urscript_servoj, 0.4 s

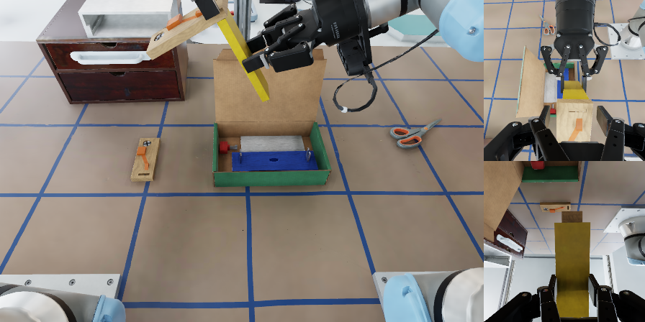R joints 92 -106 126 -115 -29 92, 357 5 331, 1 88 -47, -100 -1 -4, 44. L joints -98 -73 -99 -91 63 80, 359 60 412, 3 -47 -88, -100 0 -4, 70. Camera -78 32 577, 65 -3 -76, -2 -100 2
servoj([1.6060, -1.8513, 2.2022, -2.0156, -0.5014, 1.6142]) # right
rq_move(127) # right
servoj([-1.7166, -1.2815, -1.7239, -1.5799, 1.0953, 1.3891]) # left
rq_move(53) # left

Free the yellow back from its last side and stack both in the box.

rq_move(242) # right
servoj([-1.7232, -1.2860, -1.7366, -1.5680, 1.0950, 1.3816]) # left
rq_move(167) # left
